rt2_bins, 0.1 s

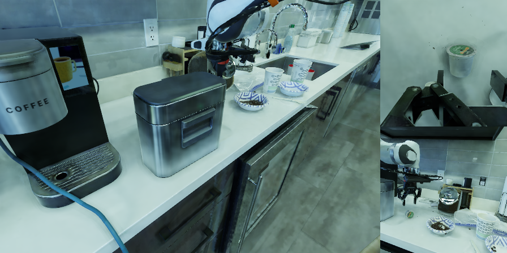R 633 177 90, 0 0 -100, -95 30 0, 64. Camera 85 572 401, 74 -40 -54, -47 -88 2

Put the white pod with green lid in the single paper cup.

0 128 128 120 129 128 130 70
